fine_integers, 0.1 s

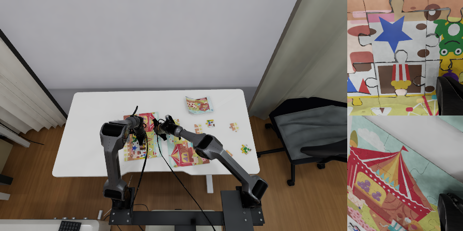R 395 164 16, 31 36 -88, -75 -47 -46, 0. L 341 249 22, 0 0 -100, 99 11 0, 0. Camera -142 33 1144, 50 2 -87, -1 -100 -2
39503,16364,1619,-23401,12420,-1515,0,34136,24873,2151,-20961,-23309,-7,0

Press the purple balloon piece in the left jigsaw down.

39233,16187,522,-23432,12484,-1410,0,34511,24787,1364,-20998,-23435,19,0
